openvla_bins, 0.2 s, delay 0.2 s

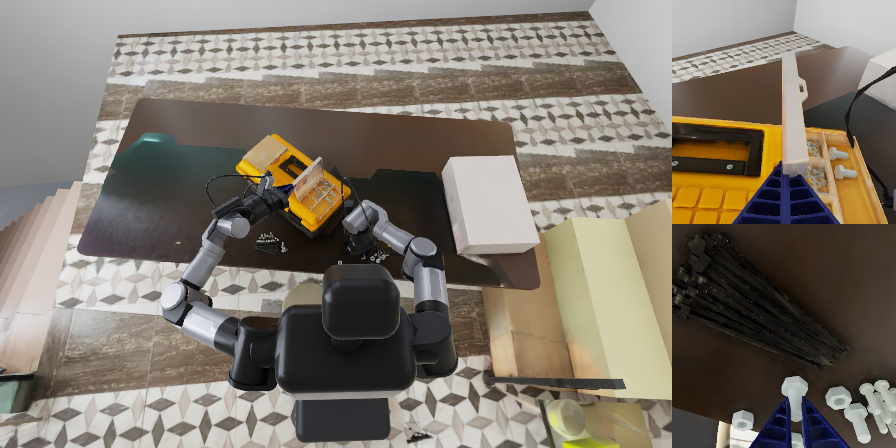R 118 135 1366, 7 53 84, 90 -40 18, 9. L -155 -142 1174, 65 -55 53, 76 54 -37, 2. Camera 1336, 1 -40 -92

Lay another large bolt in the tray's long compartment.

117 102 100 158 103 130 0 128 128 128 128 128 128 0
